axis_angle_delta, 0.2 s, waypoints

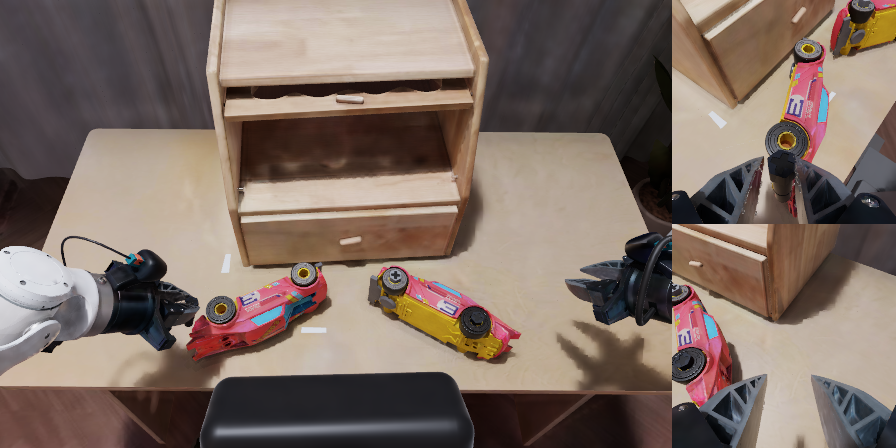R 362 -372 192, 59 41 -70, 56 -83 -1, 32. L 345 205 167, 38 -49 -79, -79 -62 0, 19. Camera -4 2 853, 58 -2 -81, -2 -100 1

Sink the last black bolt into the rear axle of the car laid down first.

right position: -0.1 -0.2 -0.1; rotation: -0.83 0.42 0.36 0.7; gripper: 3.2
left position: -0.1 0.0 -0.3; rotation: 0.35 0.93 0.11 0.3; gripper: 0.0
